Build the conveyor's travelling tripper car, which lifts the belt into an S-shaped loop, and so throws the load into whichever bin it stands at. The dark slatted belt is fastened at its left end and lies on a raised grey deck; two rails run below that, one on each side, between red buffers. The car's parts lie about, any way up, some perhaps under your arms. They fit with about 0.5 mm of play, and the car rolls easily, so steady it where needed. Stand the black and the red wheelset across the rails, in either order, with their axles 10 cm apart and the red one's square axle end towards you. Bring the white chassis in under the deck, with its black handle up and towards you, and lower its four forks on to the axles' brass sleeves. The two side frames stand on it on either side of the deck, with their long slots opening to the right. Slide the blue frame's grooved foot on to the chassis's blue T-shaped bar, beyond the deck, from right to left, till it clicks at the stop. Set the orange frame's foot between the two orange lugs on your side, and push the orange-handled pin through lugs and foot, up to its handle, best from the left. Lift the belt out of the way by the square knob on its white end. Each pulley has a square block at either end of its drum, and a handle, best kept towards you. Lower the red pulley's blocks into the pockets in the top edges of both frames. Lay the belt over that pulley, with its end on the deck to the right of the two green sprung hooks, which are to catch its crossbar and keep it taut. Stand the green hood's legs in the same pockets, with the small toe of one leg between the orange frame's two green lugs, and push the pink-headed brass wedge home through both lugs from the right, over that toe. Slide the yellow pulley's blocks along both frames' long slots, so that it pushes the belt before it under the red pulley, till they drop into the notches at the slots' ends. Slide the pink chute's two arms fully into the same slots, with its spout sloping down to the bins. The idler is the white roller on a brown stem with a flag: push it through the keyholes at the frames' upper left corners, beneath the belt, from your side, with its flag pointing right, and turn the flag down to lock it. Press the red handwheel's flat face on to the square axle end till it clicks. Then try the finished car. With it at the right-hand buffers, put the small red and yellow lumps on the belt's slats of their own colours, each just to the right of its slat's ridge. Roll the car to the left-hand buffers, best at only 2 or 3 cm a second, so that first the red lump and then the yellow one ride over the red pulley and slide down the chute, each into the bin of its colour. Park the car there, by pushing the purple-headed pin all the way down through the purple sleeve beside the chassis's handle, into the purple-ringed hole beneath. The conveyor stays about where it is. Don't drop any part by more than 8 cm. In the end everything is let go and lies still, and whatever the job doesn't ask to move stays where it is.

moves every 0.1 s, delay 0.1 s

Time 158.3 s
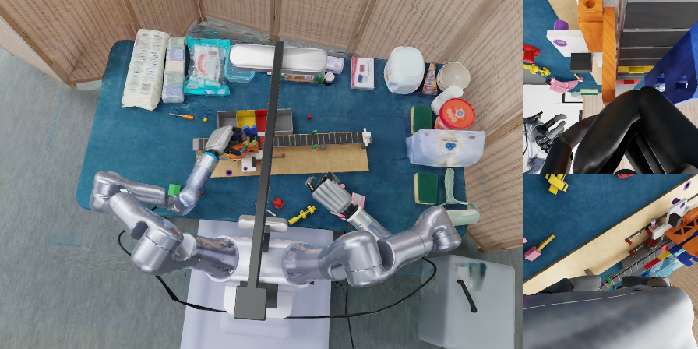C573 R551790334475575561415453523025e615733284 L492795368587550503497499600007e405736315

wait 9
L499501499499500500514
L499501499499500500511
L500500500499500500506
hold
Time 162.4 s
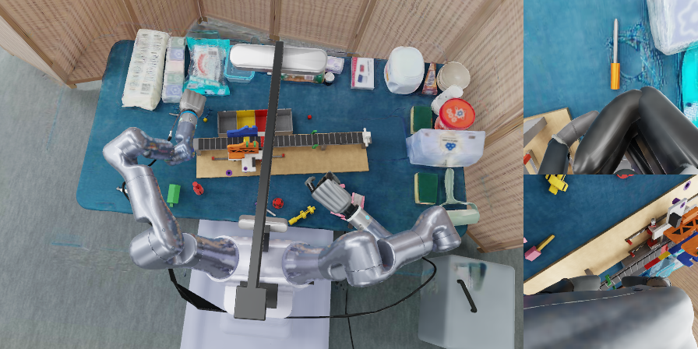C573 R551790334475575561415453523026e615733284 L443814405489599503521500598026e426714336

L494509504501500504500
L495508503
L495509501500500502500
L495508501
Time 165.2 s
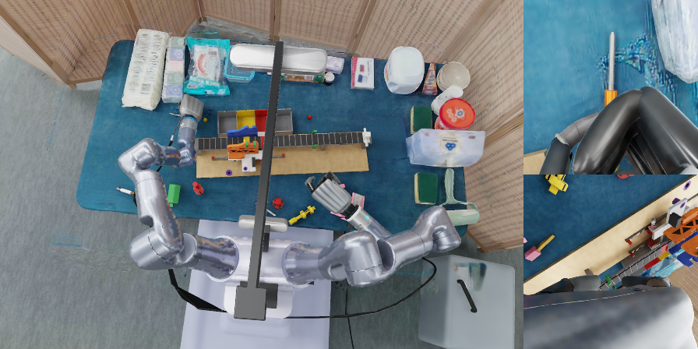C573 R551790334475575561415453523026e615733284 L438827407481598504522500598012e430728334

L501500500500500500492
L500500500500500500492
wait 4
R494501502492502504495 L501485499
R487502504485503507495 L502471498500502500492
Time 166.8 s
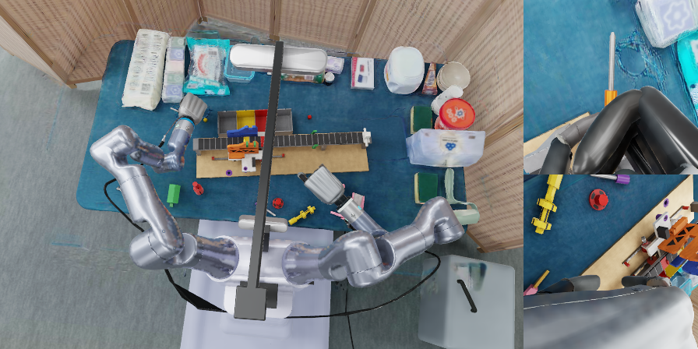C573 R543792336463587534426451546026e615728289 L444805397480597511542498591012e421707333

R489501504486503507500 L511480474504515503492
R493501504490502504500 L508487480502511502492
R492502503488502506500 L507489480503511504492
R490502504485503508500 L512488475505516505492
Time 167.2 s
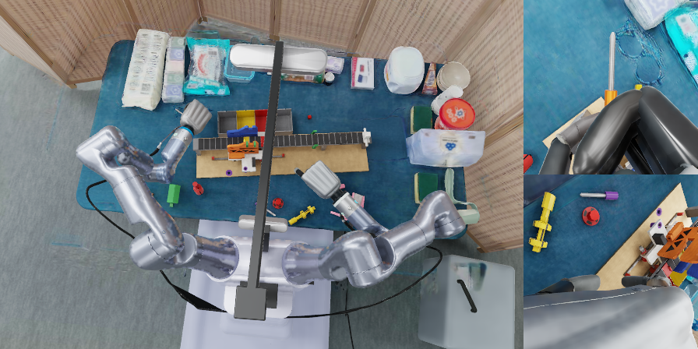C573 R539792338456588519433454557026e615724292 L448798388479596519559497581012e417701331

R489501504484503508500 L515490470504518504492
R489501504483503508500 L512492472505517505492
R490502504483503508500 L513494472506517505492
R490502504483503508500 L514496472505517505492
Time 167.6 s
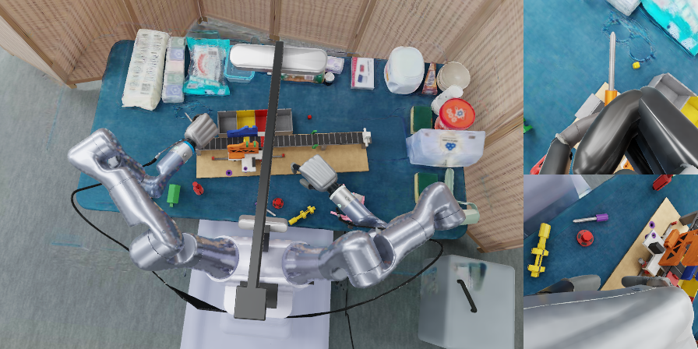C573 R535793339445584501441461571026e614721296 L455794376479592532578496562012e414700328

R490502504483503508500 L515497472505517505492
R489502504484503508500 L516498473506517505492
R489502504484503508500 L517500473507517505492
R489502504483503508500 L518501473507517505492
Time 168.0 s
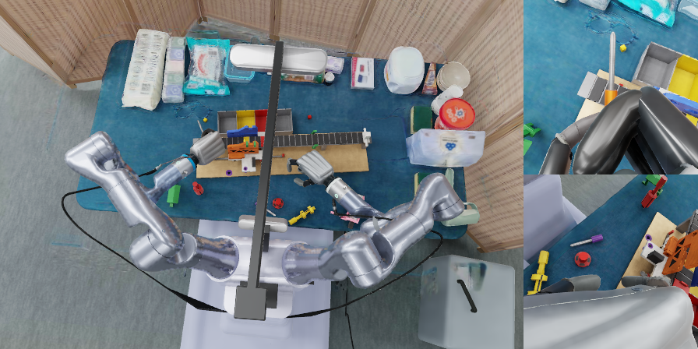C573 R530794340434574484450473582026e611717301 L461793365481587546592499540012e412703328

R490502504483503507500 L519502474507516504492
R490502503484503507500 L519504475507516504492
R490501503483503508500 L520506475508516505492
R490502504483502508500 L520506476509516505492
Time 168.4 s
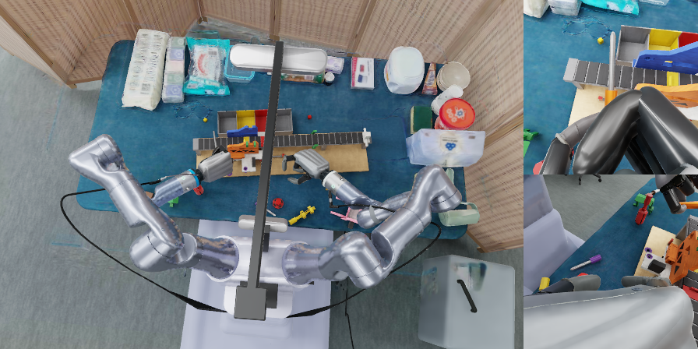C573 R526795341424558470457490590026e609713305 L470794354488580559599503516012e412708328

R490503505484502508500 L521507477509516504492
R490503504484503508500 L521509478509516504492
R489503503484503507500 L521510478509516504492
R488503503484502507500 L522510479509516504492e504516501
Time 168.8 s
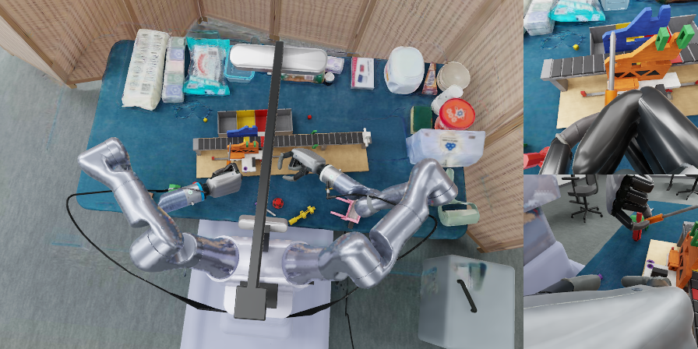C573 R521796343415537462462509592026e606712309 L479797344500569573599510491012e414716329

R488503504484502508500 L522510481509516504492
R488503503484502508500 L522509483510516504492
R487503503484502508500 L522509489511516505492
R487503503484502508500 L521510493510515506492
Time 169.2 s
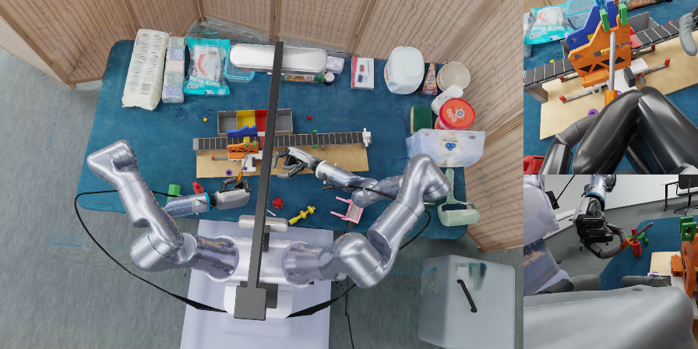C573 R517796344410517460464526590026e603712312 L487801337512560579594518472012e417720330

R486504503484501507500 L512506498506509503492
R486505502485501507500 L505501500502503500492
R486505502485501507500 L501499502
R485505501485501507500 L501498501
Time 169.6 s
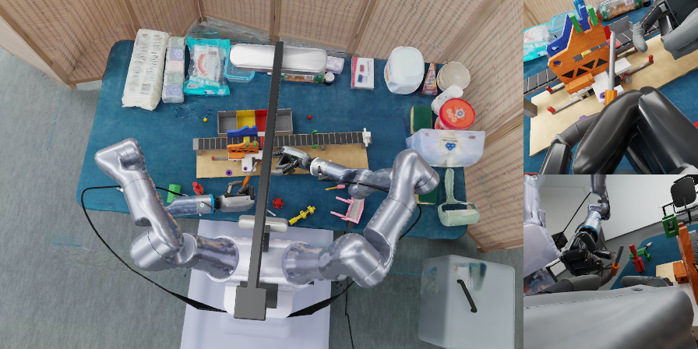C573 R511797346407495463464543583026e597715316 L491803336518555582590524464012e421721332

R490503500492500504500 L501498501
R492502497497499501500 L502498501
R491500498498500501500 L501499501
R490499498
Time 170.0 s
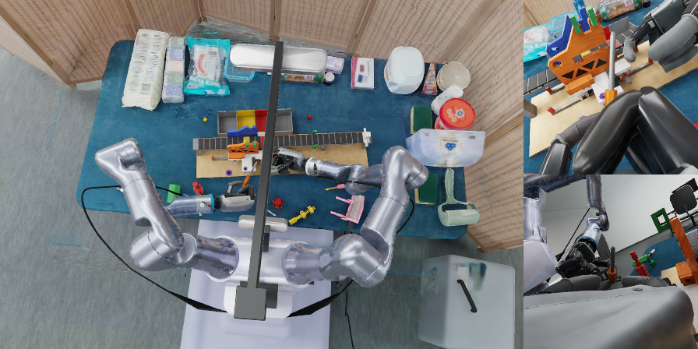C573 R507798346408485465462550578026e593717319 L491803336518555582590524464012e421721332

R491498498499500501500
R492498498498500501500
R492499498
R492499498498500501500
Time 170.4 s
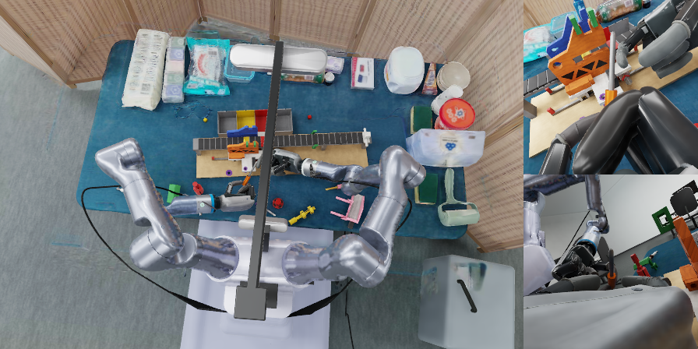C573 R504798346408484465462551577026e592717320 L491803336518554582590524464012e421721332

R494499498
R497499499
hold
hold
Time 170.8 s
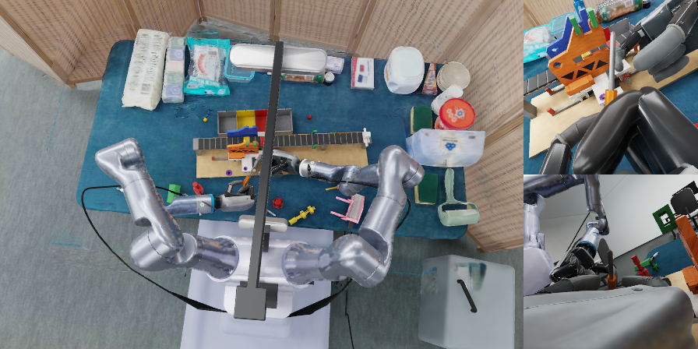C573 R502797345408482466461552576026e591718320 L491803336518554582590524464012e421721332

hold
R494499498
R490498497
R491498497
R493499497
R493499497500501500500
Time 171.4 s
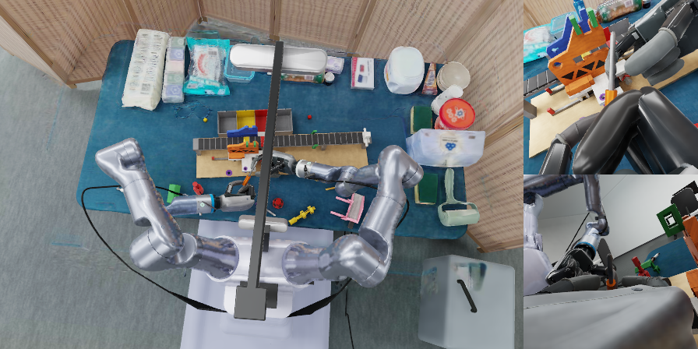C573 R499797344408483465461552576026e591718320 L491803336518554582590524464012e421721332

R492498497
R493499498
R495499498499501500485
R496499498499500500485
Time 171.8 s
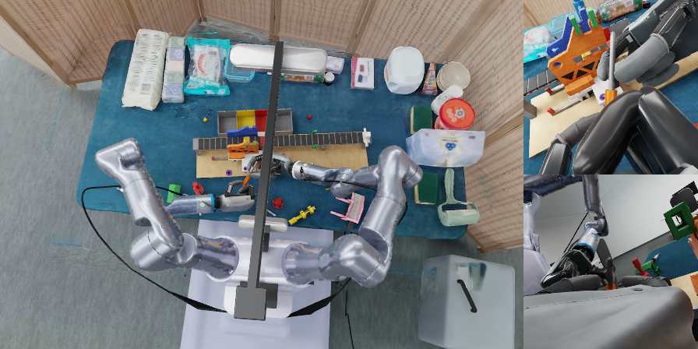C573 R497796343408483466462552577020e591719320 L491803336518554582590524464012e421721332

R498499499499500500487
R499500500500500500492
hold
hold
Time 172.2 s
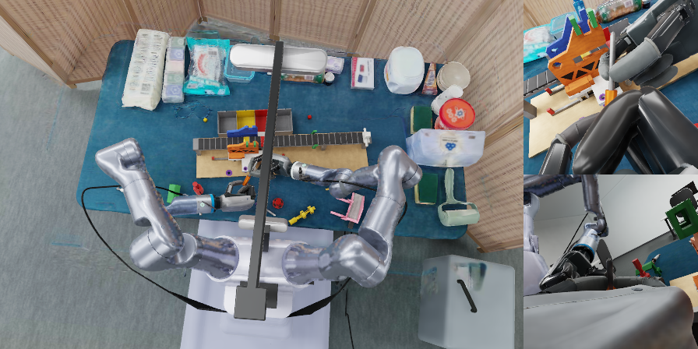C573 R496796343408482466462553576005e591719320 L491803336519554582590524464012e421721332

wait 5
L500500499500500500514
L500500499500500500511
L500500500500500500507
hold
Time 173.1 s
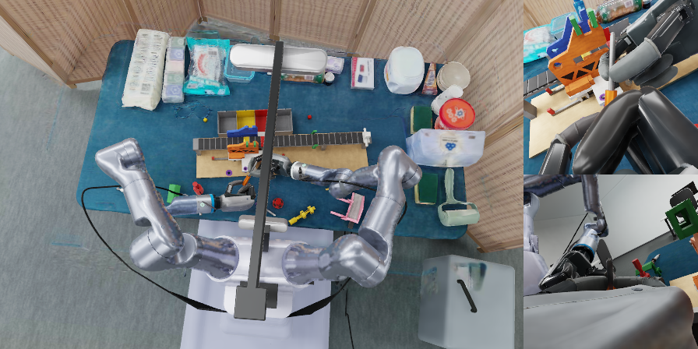C573 R496796343408482466462553576005e591719320 L491803336518554582590524464014e421722332

hold
hold
L500499498500500500514
L500498497500500500514
L497493489501500501509
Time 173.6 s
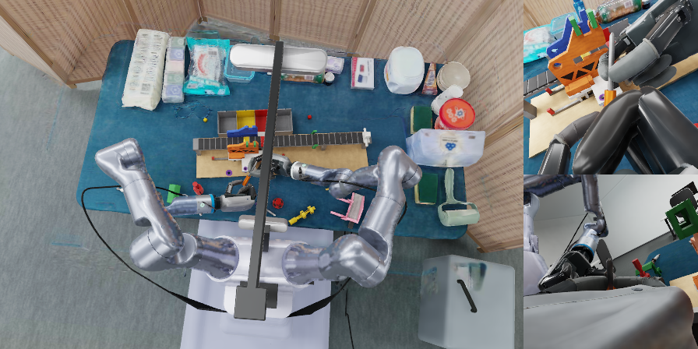C573 R496796343408482466462553576005e591719320 L491802336519554582590523464024e420722332

L494488481503501501500
R500501499500504503498 L493493483507504503500
R501502498500509507498 L493499491512507504500
R501502498499512510498 L493503495513508505500
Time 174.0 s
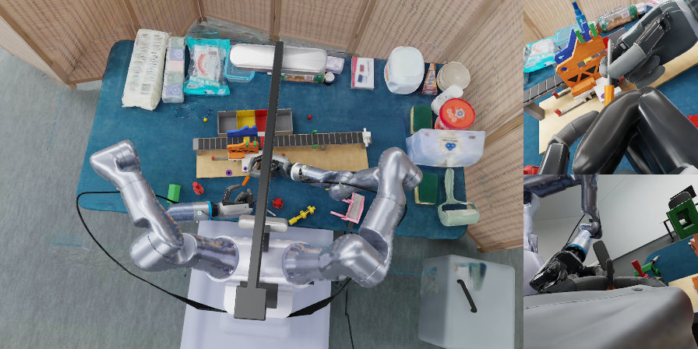C573 R496796342407480469463551578005e592722319 L490799331521547586588529462025e418722331

R500501499500512510498 L494504496514508506500
R500502498500511509498 L495504497514508505500
R501502498499511509498 L495505497514509505500
R501502499500506506498 L495505497514509505500
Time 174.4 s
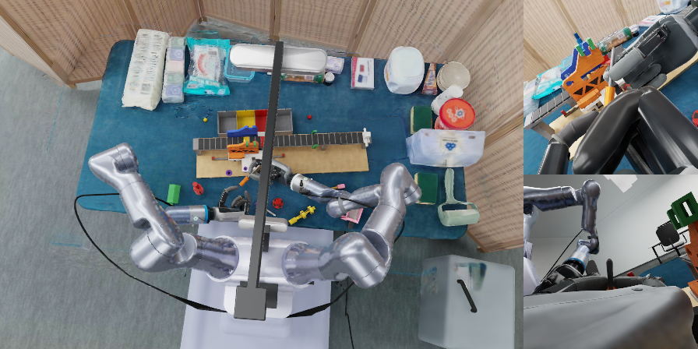C573 R496797341407467484470546583005e595733312 L488800329529529591581543460025e416723329

L495505497514508505500
L495505497515508505500
L495505497514508505500
L494505497514509505500
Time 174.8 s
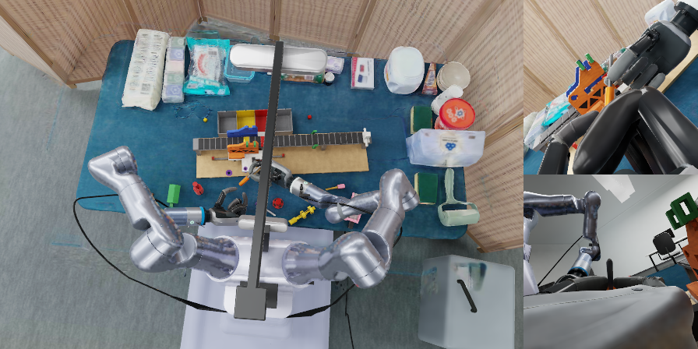C573 R496797341408464487471545584005e595737310 L487801328539511591573557462025e415725328

L494504498514509506500
L495505499514508506500
L496504500514508505500
L499503503509505503500
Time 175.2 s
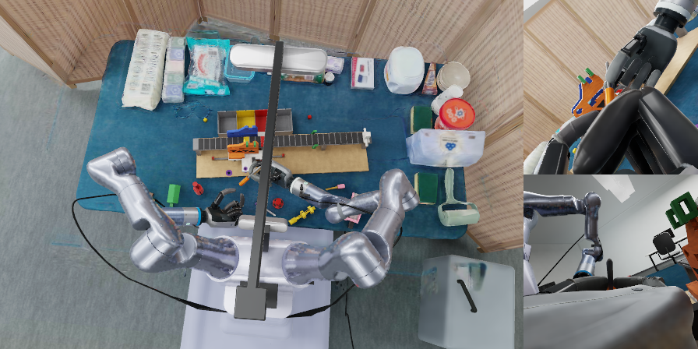C573 R496797341408464487471545584005e595737310 L485802328551495586563570467025e415726328

L502501506504502501500
L504500507503502501500
L504500507503502501500
L504500507
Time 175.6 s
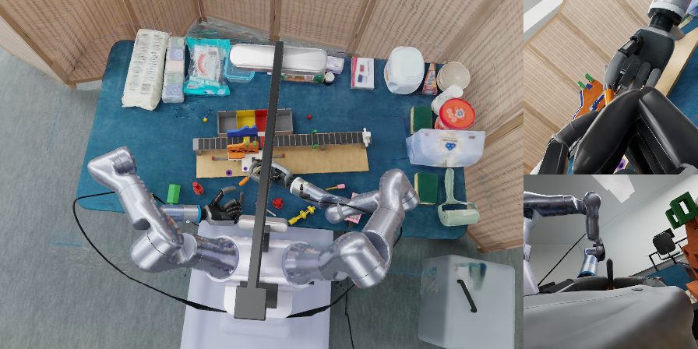C573 R496797341408464487471545584005e595737310 L486802330554491584561573469025e415725328

L504500507502501501500
L503500504
hold
hold
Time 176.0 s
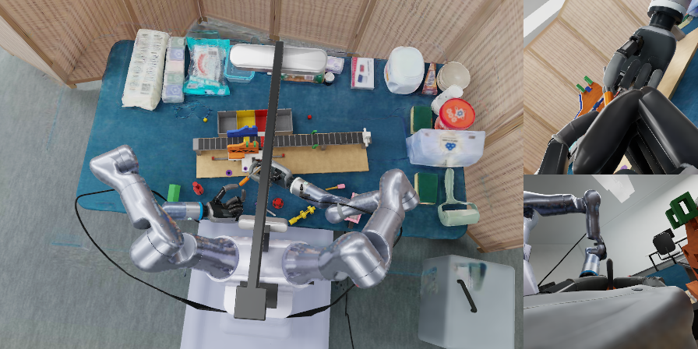C573 R496797341408464487471545584005e595737310 L487802331555490583560574470025e416725329

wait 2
L502499506501501501500
L504498510
L504498509
L504499507501501501500
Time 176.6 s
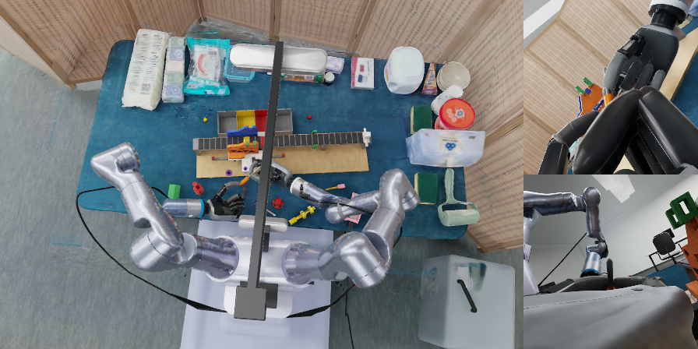C573 R496797341408464487471545584005e595737310 L488802334556489582559575470025e418723330

L503500507
L503499507501501500500
L503499506
L503499505501500500500
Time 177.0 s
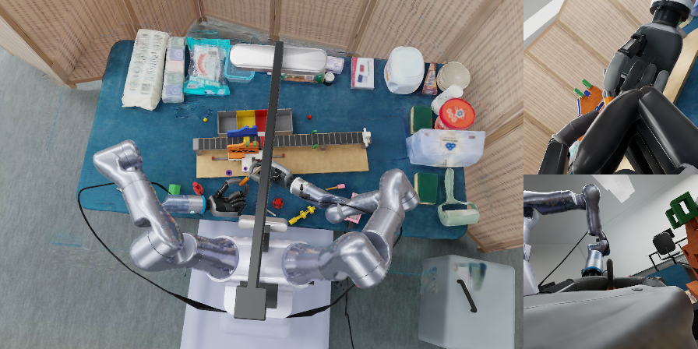C573 R496797341408464487471545584005e595737310 L489802336557489582558576470025e419722331

L502500504501500501488
L502500503501500501488
L502499502500500500479
L501500501500500500484
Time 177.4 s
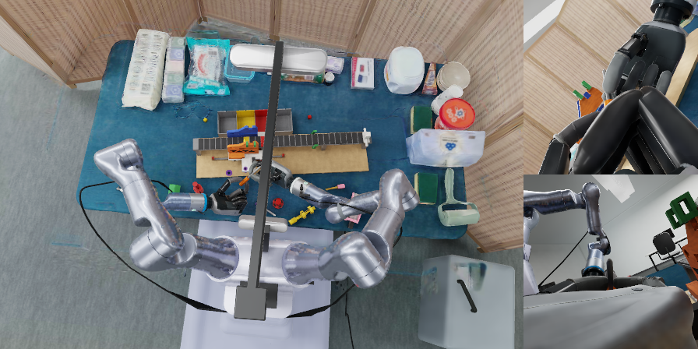C573 R496797341408464487471545584005e595737310 L490801338557489582557576471014e420722332

L500500500500500500490
L500500500500500500491
L499500500500500500491
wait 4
R500501500499500499514
R500501500500500499510
hold
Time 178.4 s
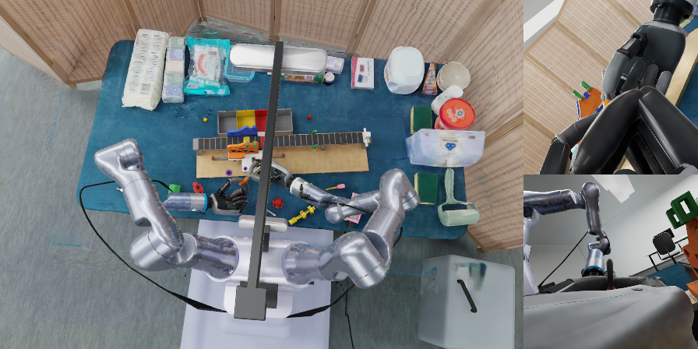C573 R496797341407464488471545584006e595737310 L490801338557489582557576471013e420722332

hold
hold
R501499500500500501514
R503500500500500501514
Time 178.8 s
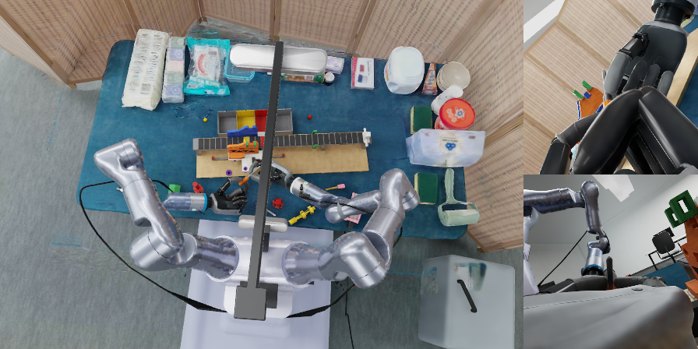C573 R496797341407464487471545584009e596737310 L490801338557489582558576471013e420721332

R514506502498501499508
R523511504496502499500
R519512506491504498500 L493492507498505505491
R510509506486506497500 L485484514497511510491
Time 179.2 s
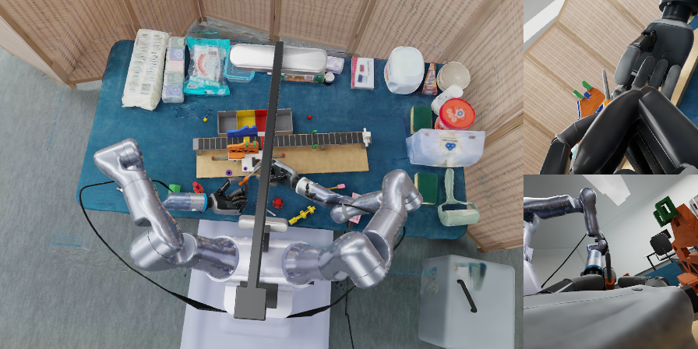C573 R502800343407464492473550582017e597735309 L490801338558490581556577469013e421719332

R504505506482507497491 L480479521499513513491
R502504507482507497491 L480479521499513514491
R501504506483507498500 L480478523500513513491
R501504506483507498500 L480478525500514512491
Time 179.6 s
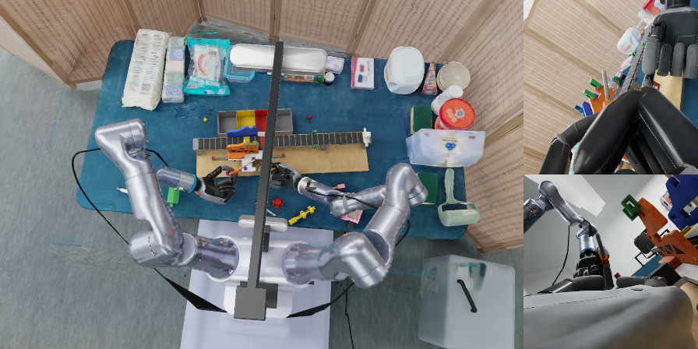C573 R504803345406468512485572568013e597729313 L481792346572507569533583456013e431698336

R500502504489504499500 L487486518500509507491
R500501504490504499500 L486486517502509507491
R501503504487505498500 L480485518500511510491
R500502503490504498500 L484487519502509508491
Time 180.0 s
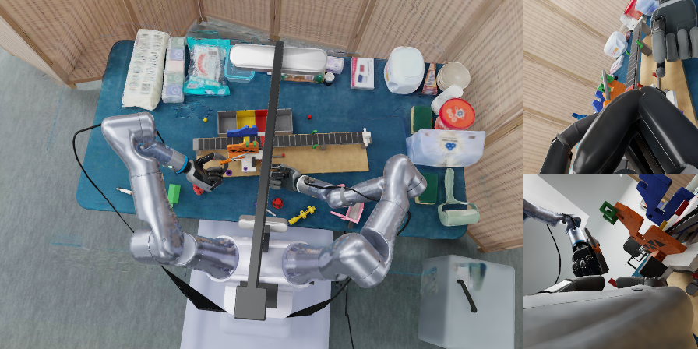C573 R505804347407472523490582557013e595724316 L475787352579517559518585451013e437691336

R500503502489504498500 L481489514503509508491
R501504503485505498500 L474489512503510510491
R501503503489503498500 L480492512504507507491
R501502503490504498500 L481505508504506506491
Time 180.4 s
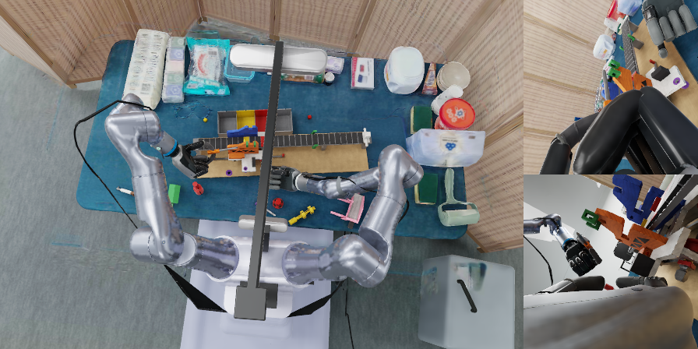C573 R505806349408481534496591541013e590716321 L465783359584525549500589454013e440688335

R501503504487505498500 L476516506505507508491
R500503503490504499500 L478517505505506508491
R500502503491503499500 L487522503504503505491
R500502503489504498500 L492531501503501502491
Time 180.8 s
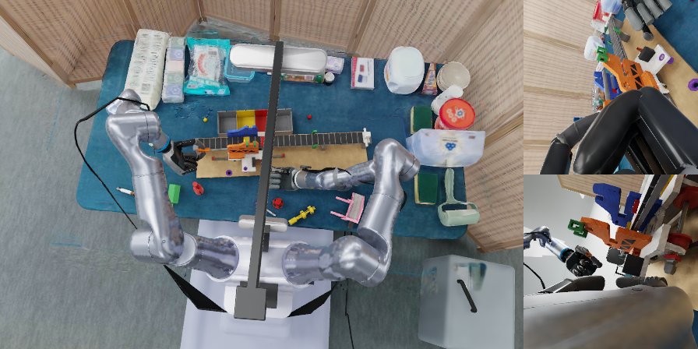C573 R506807350410488542500596528013e586712323 L458788360585529544489591460013e440690336

R500502504488504498500 L493535500503500502491
R501503503488504498500 L494535500503500502491
R501503503488504499500 L496535500503499501491
R500502503489504499500 L496535500
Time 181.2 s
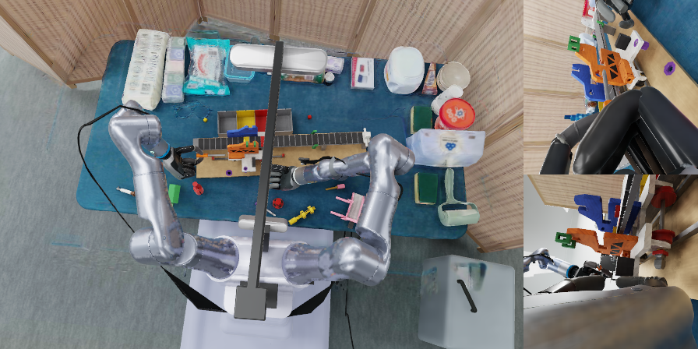C573 R506809352414499550504600509013e581707325 L455804360584530545486592464013e438700338

R500503504487505498500 L501530507502500501491
R500503504486505498500 L504523512
R500503503489503498500 L506513512e497515500
R500504502488504498500 L503506505
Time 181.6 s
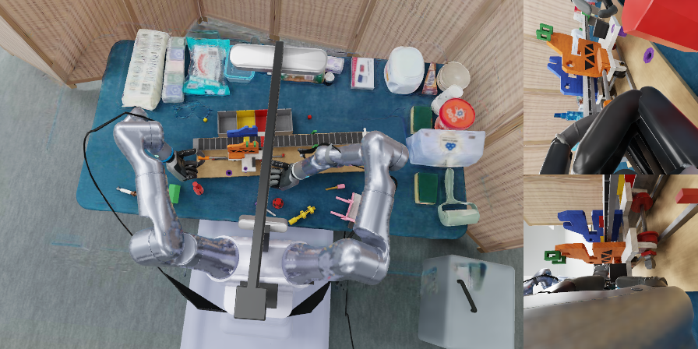C573 R507810354417509556506600493013e577706327 L455813362584530545485593465013e437707339

R500505503484506498500 L502501503
R495506502486505499500
R491506500490503499500
R491505499493501499500
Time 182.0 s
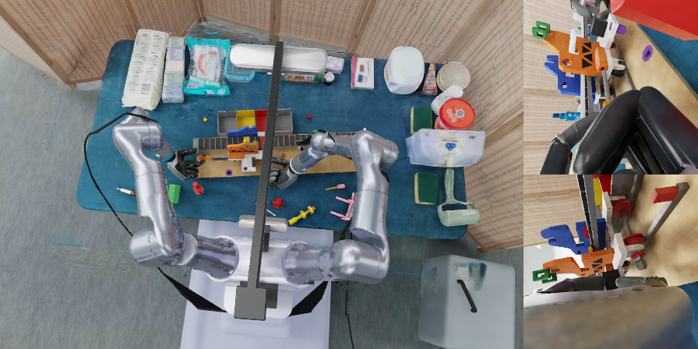C573 R506812356422522559507596474013e572707328 L455814363584530545485593466013e436709339

R492503499497500500500
R492502499
R492502498
R492502499
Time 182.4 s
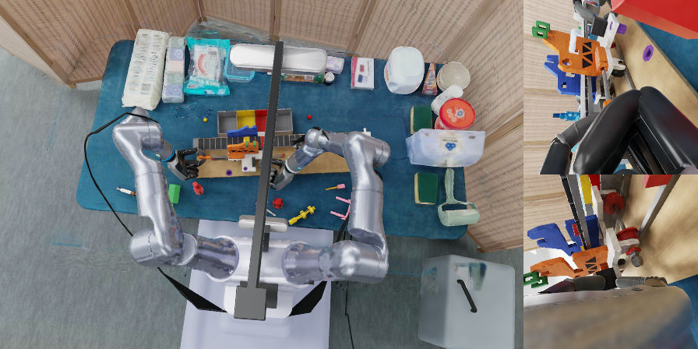C573 R503813356423525559507595469013e568708329 L455814363584530545485593466013e436709339

R493501499
R495500500
R497499500
R498499500
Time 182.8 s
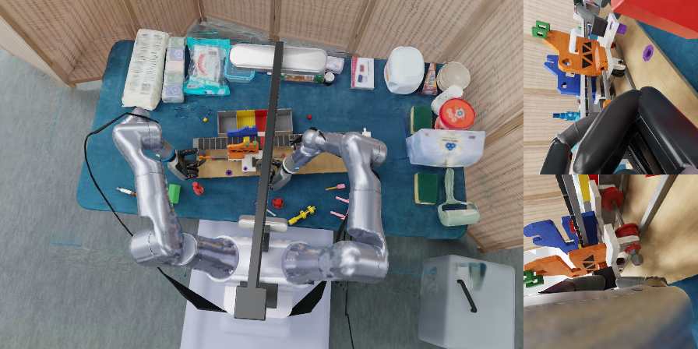C573 R502814356423525559507595470013e567709329 L455814363584530545485593466013e436709339

R498499500
R498499500
R498499499
hold
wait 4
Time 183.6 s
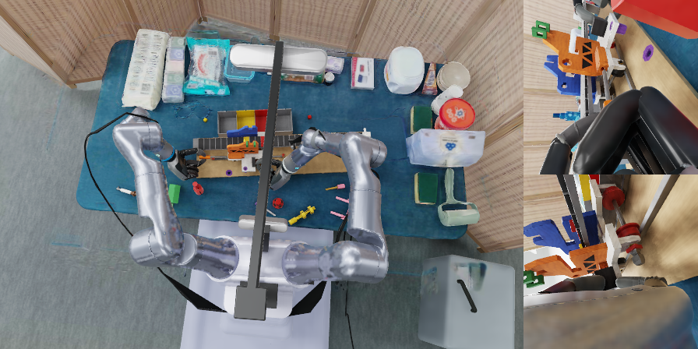C573 R501814356423524559507595470013e567709329 L455814363584530545485593466013e436709339

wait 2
L503500500501499499491
L506500501
L507499501502499499491
L508498502
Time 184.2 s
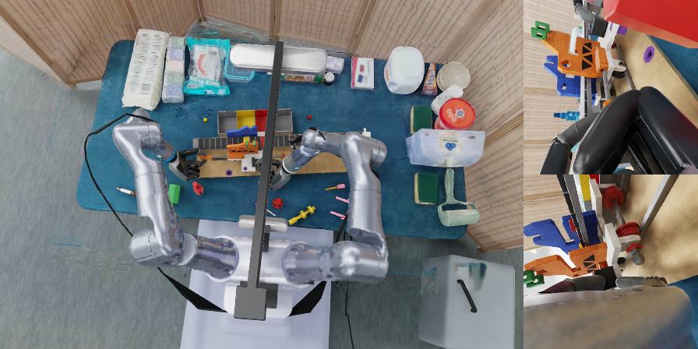C573 R501814356423525559507595470013e567709329 L456814363584529546487593467013e436708339

L506498501
L503499500
hold
hold
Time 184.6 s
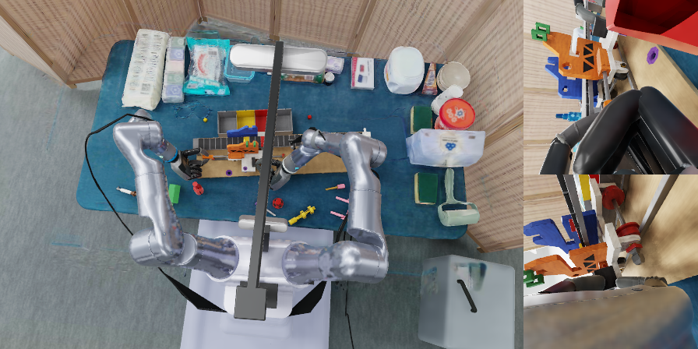C573 R501814356423525559507595470013e567709329 L458814363584528547487594468013e436707339

L503499500
L506499500
L508499500501500499491
L508500500
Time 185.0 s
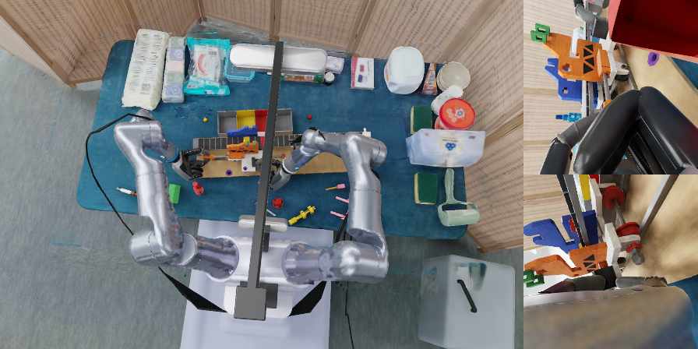C573 R501814356423525559507595470013e567709329 L459814363584528547487594468013e437707339

L504500500
hold
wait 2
L505499500
L510499501
